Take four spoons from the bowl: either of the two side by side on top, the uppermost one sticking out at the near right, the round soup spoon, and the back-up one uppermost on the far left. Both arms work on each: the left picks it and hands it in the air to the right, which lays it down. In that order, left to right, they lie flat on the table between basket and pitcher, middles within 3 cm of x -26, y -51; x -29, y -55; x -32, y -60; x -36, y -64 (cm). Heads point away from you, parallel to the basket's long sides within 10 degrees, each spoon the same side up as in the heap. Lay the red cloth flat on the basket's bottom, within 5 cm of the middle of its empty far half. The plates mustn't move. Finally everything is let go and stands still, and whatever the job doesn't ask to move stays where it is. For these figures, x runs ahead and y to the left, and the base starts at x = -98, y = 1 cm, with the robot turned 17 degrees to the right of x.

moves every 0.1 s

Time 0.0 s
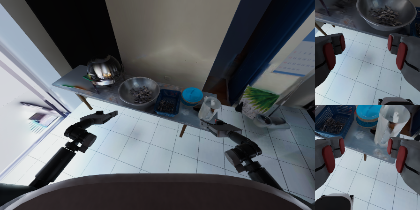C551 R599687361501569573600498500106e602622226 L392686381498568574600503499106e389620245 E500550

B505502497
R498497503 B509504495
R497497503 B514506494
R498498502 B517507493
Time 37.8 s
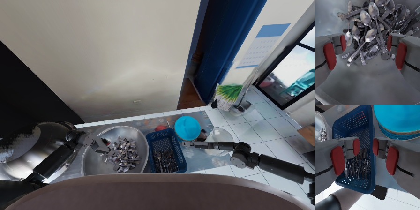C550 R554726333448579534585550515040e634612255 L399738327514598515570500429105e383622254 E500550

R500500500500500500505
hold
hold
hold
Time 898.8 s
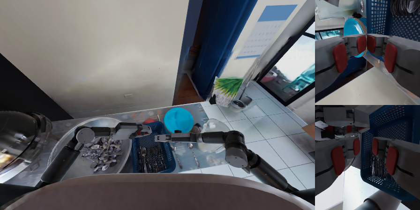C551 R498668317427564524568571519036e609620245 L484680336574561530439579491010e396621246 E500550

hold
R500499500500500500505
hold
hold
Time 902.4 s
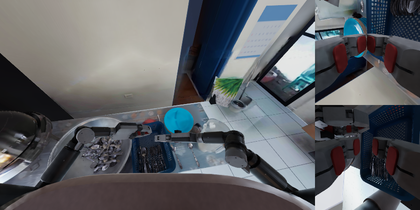C551 R498668317428564524569570518033e608620246 L484680336574561530439579491010e396621246 E500550

hold
hold
hold
hold
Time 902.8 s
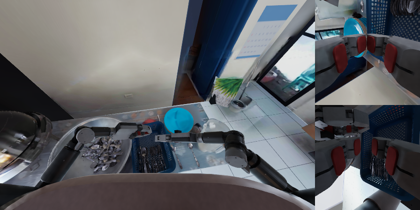C551 R498668317428564524569570518031e608620246 L484680336574561530439579491010e396621246 E500550

hold
R500500500500500500505
hold
hold
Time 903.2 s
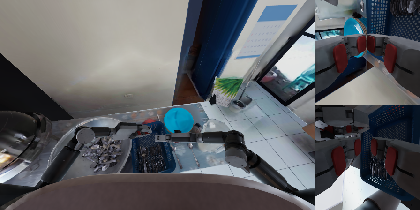C551 R498668317428564524569570518033e608620246 L484680336574561530439579491010e396621246 E500550

R500499500500500500505
hold
hold
hold
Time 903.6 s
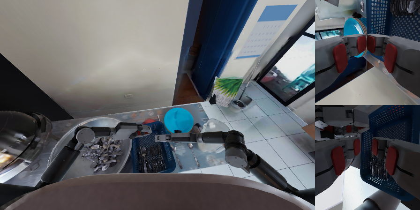C551 R498668317428564524569570518034e608620246 L484680336574561530439579491010e396621246 E500550

hold
hold
hold
R500500500500500500506
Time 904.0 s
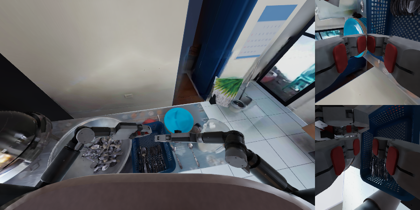C551 R498668317428564524569570518035e608620246 L484680336574561530439579491010e396621246 E500550

hold
hold
R500499500500500500507
hold
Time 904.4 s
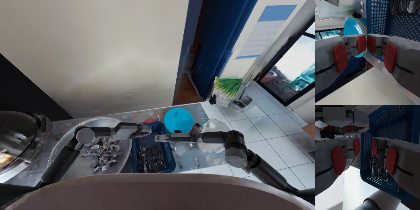C551 R499668317428564524569570518031e608620246 L484680336574561530439579491010e396621246 E500550

hold
R500500500500500500507
L494499499498498501538
L488499499496495502538
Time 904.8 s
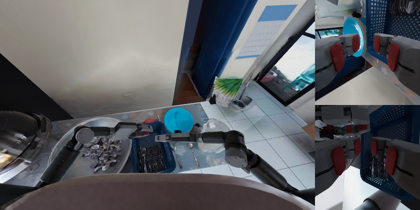C551 R498668317428564524569570518031e608620246 L483680336573561530439578489036e396621246 E500550

L486498500496495502512
L486498499496495502500
L487498499496495502500
L491499499497497502500
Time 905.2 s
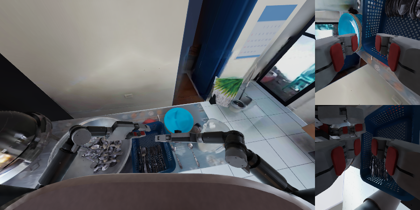C551 R499668317428564524569570518034e608620246 L476679335568566531438575478045e397621244 E500550

R500499500500500500505 L491499500497496502500
L488498500496495502500
L487498499496495502506
R500500500500500500506 L486498499496495502500
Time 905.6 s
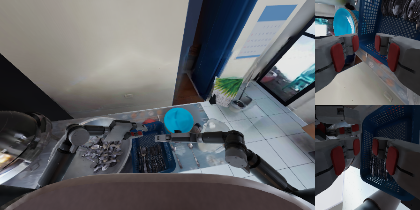C551 R499668317428564524569570518036e608620246 L471679335564570532437571469043e398621244 E500550

L487498499496495502500
L491499500497497502508
R500500500500500500506 L491499500497497502500
L488498500497495502500
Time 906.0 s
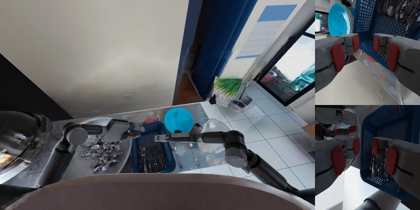C551 R498668317427564525569570518032e608620246 L466679335560574532437568462045e399621245 E500550

L487498500496494502508
R500499500500500500506 L487498499496495502500
L487498499496495502500
L490498500497496502508
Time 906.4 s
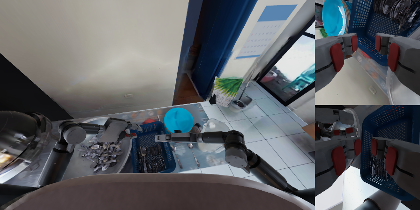C551 R498668317427564525569570518033e608620246 L461679334555577532438563453047e400621246 E500550

L491498500497497502500
L488499499496496502500
L487498500496495502506
L486498500496495502500
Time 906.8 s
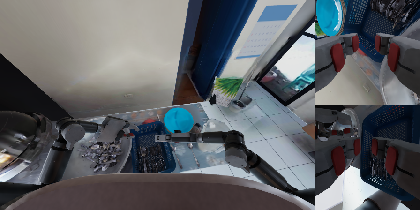C551 R498668317427564525569570518035e608620246 L456678334550581530440558445042e401620248 E500550

L487498500496495502500
L491499500497496502508
L491499500497496502500
R500499500500500500506 L488500498496495502500
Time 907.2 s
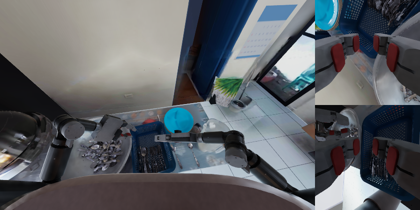C551 R498668317427564524569570518036e608620246 L450678333545584529442553438044e402619250 E500550

L487500498496495502507
L487500498496495502500
L486500499496495502500
L492499500497497502507
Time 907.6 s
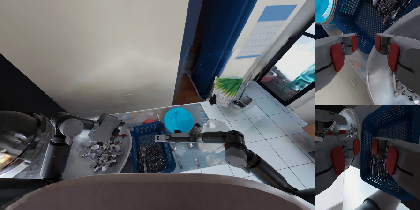C551 R499668317428564524569570518034e608620246 L445678333541587527445547431047e402618253 E500550

L492500499497496502500
L489502496496495502500
R500500500500500500505 L488503496496495502506
L488503496496495502500
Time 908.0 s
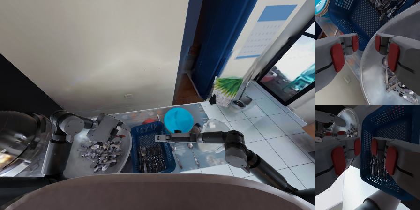C551 R499668317428564524569570518031e608620246 L441679331537589525448542425046e403618254 E500550

L488503496495495503500
L488503496495494503507
L488503496496494502500
L488504495496495502500
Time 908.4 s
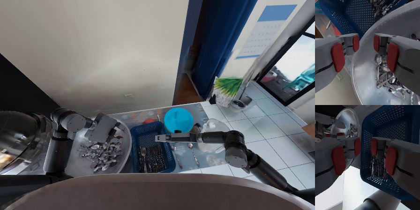C551 R499668317428564524569570518030e608620246 L436681329531592522454535419041e404617256 E500550

R500500500500500500505 L488504495495495502506
L488504495495495503500
L494502497498497502500
R500499500500500500505 L494502497498497501505
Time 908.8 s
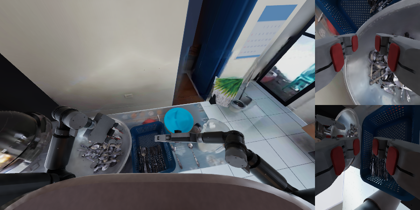C551 R499668317428564524569570518037e608620246 L431682328527595518458529414047e404616258 E500550

L489503496496495502500
L487504495495494502500
L488504495495495502500
L489504495496495503505
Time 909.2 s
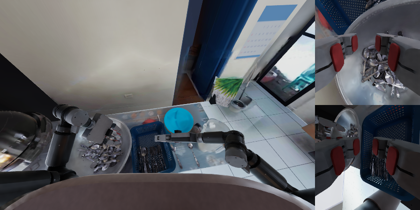C551 R499668317428564524569570518035e608620246 L426685325522597513465521409046e404615260 E500550

L493502497498497502500
L493502497497497501500
R500500500500500500506 L490503496496495502506
L488503495496494503500
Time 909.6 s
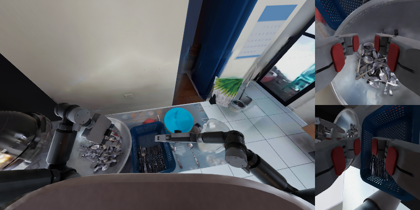C551 R499668317428564524569570518032e608620246 L422686323518598510471515406043e405614261 E500550

L488504495495495502500
R500499500500500500506 L488504495495495502506
L493502498498497502500
L493503497497497502500
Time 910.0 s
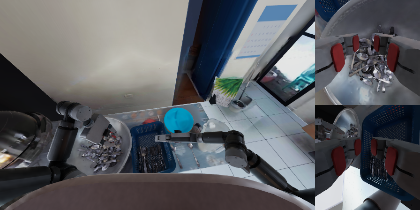C551 R499668317428564524569570518029e608620246 L418687322515599506476510403041e404613263 E500550

R500500500500500500506 L490504495496495502506
L488504495496494502500
L488505494495494502500
L489505495495495502508
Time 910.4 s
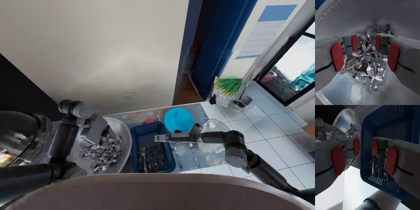C551 R499668317428564524569570518037e608620246 L413690319511599500484501401046e404612265 E500550

L491507495496495503500
L492509494496495503500
L493510493496495502509e493498503
L493510494496495502500e493498503
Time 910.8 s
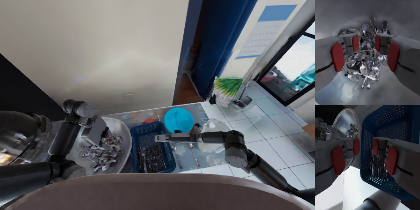C551 R499668317428564524569570518037e608620246 L410693317509600495492496400045e403611266 E500550

L492509494496496502500
L496509495496496502509
R500499500500500500506 L498511494497496502500
L498511494497497501500
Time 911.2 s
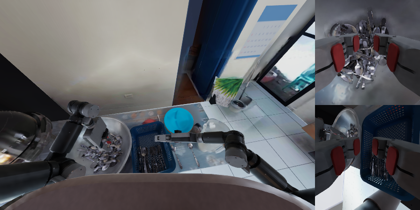C551 R499668317428564524569570518032e608620246 L408698314506599489498489401044e402611268 E500550

L498511494497497501507
R500500500500500500506 L499510494497497502500
L499509495497497501500
L499506497498498501507
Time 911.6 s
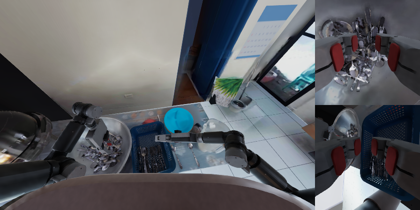C551 R498668317427564524569570518031e608620246 L408702312505599486502486401048e402610268 E500550

L500506497
L499507496499498501500
L500506496498498501506
L500505497
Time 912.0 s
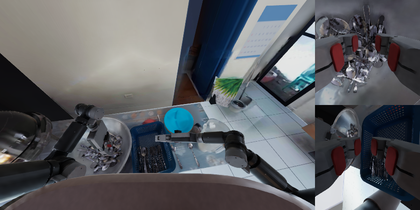C551 R498668317427564524569570518033e608620246 L407705311503599484505484401044e402610268 E500550

R500499500500500500507 L500504498499498500500
L499504498
L499504498499499501505
R500500500500500500505 L500504498
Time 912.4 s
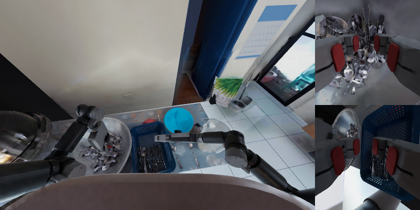C551 R498668317427564524569570518037e608620246 L407707310503598482507482402043e402610269 E500550

L500503498499499500500
L500502498
L499502499499499501500
R500499500500500500505 L500502499
